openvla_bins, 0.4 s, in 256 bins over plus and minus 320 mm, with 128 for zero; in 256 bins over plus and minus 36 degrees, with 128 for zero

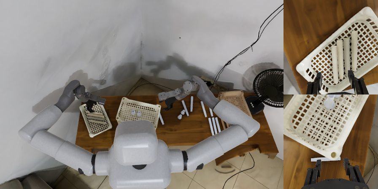R 137 72 1119, -55 46 70, -31 -89 34, 48. L -341 92 1216, 16 48 86, -16 88 -46, 55. Camera 1246, 1 -46 -89

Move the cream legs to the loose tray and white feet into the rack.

185 157 178 118 161 127 168 128 128 128 128 128 128 196
